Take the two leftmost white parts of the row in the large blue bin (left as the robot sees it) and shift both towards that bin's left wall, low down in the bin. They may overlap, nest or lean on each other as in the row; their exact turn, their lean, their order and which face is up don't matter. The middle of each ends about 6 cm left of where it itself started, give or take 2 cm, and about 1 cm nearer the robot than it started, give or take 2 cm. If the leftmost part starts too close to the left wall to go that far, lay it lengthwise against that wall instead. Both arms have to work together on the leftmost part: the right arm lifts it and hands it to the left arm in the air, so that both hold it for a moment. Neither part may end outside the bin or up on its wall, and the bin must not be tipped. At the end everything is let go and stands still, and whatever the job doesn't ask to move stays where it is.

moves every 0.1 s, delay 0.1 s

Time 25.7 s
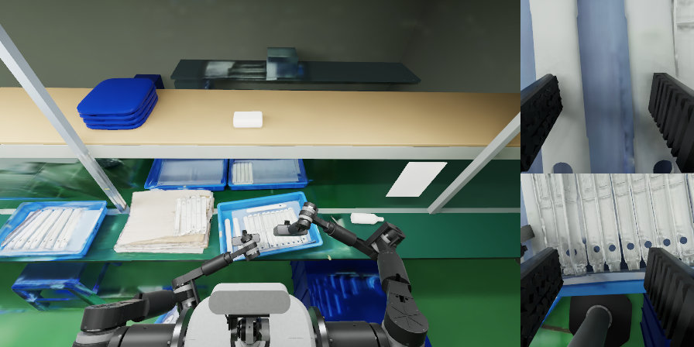C547 R535769396483592536599514509047e628727357 L484806404493591542598499518053e420767328

L501489500
L500489501
L500487501
L501491501e505499499
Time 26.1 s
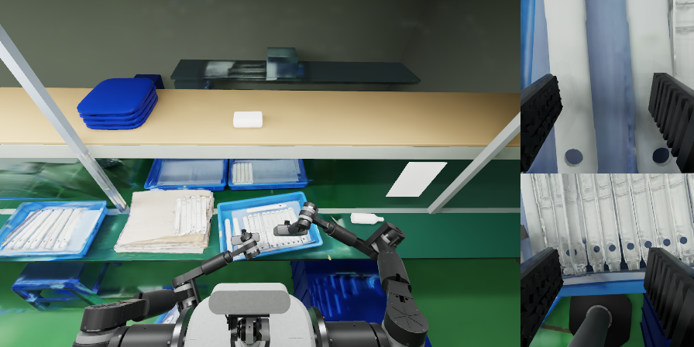C547 R535769395483592536599514509047e628727357 L482803403492591541598500519053e420766329

L501497500e504501497
hold
hold
hold
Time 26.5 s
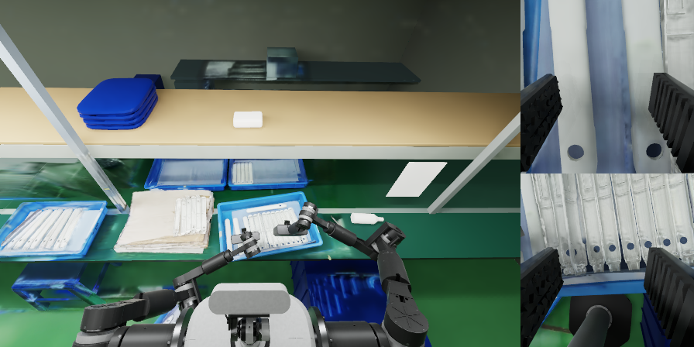C547 R535769395483592536599514509047e628727357 L483801403492591541598500518053e422766329

hold
L499502505500500502460
L498503510500500503460
L498503512500500503463
L497503513500500503481
